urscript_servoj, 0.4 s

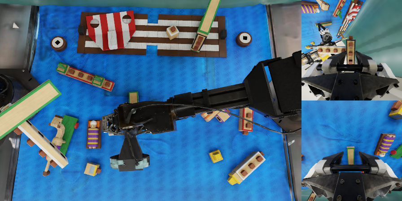R joints 9 42 -25 0 72 -85, -81 61 35, 0 2 -100, -7 100 2, 59. L joints -77 -16 28 56 121 97, -112 286 310, 74 -57 -36, 66 51 55, 31. Camera -138 9 678, 20 0 -98, 1 -100 0
servoj([0.1611, 0.7255, -0.4287, 0.0054, 1.2571, -1.4845]) # right
rq_move(16) # right
servoj([-1.3500, -0.2761, 0.4801, 0.9836, 2.1063, 1.6971]) # left
rq_move(129) # left

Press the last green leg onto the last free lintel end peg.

servoj([0.1620, 0.7529, -0.4151, 0.0054, 1.2294, -1.4826]) # right
rq_move(11) # right
rq_move(255) # left
